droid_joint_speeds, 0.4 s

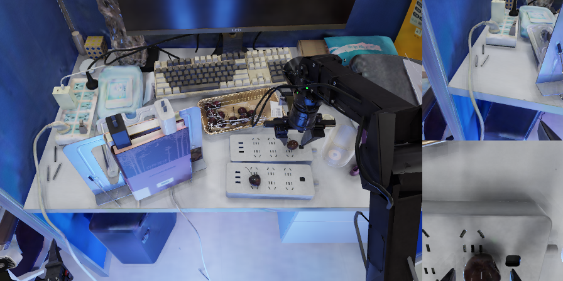R joints -1 124 102 -66 1 12, 419 -295 52, -1 0 -100, -19 -98 1, 43. L joints -1 3 0 -10 -4 0, 241 303 117, 96 2 -27, 2 -100 1, 88. Camera 12 -10 718, 56 -10 -82, -19 -98 -1

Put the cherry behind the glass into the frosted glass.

[0.00, 0.01, 0.00, 0.00, 0.00, 0.00, 0.59, 0.00, 0.00, 0.00, 0.00, 0.00, 0.00, 0.00]
